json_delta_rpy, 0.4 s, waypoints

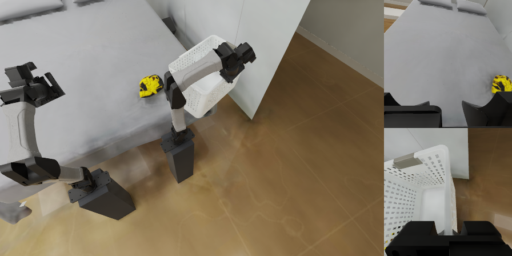R 30 -559 284, 39 -50 -77, -92 -25 -30, 10. L 318 173 308, 78 -13 -62, -5 -99 14, 72. Camera -477 -45 962, 44 -28 -85, -53 -85 1

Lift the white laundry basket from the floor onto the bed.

{"right": {"position": {"x": 134.3, "y": 69.9, "z": 56.4}, "rotation": {"roll": -2.8, "pitch": -0.4, "yaw": 19.2}, "grip": 0.00}, "left": {"position": {"x": -12.4, "y": -49.5, "z": 40.8}, "rotation": {"roll": -4.5, "pitch": 0.8, "yaw": -0.1}}}
